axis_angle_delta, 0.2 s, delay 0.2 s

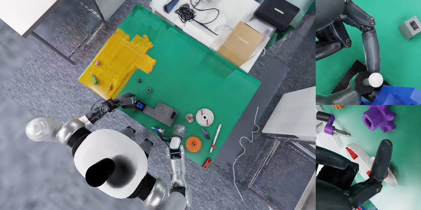R 342 -207 33, 15 -30 -94, 95 31 5, 40, tips 82 127 66, 56 136 145, 33 96 74, 11 104 76, -12 113 68. L 324 142 93, 18 -82 -55, -98 -19 -4, 18, tips 44 -128 82, 5 -128 145, -10 -96 73, -31 -98 75, -50 -97 68. Camera 291 -68 1117, 11 7 -99, 59 -80 1

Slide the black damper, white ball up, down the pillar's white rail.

right position: 0.0 0.0 0.0; gripper: 4.6; thumb: -0.1 0.0 -0.1; index: 0.0 0.0 0.0
left position: -0.3 -0.1 -0.6; rotation: 0.15 -0.99 -0.03 4.0; gripper: 0.9; thumb: 0.0 0.0 0.1; index: 0.0 0.0 0.0
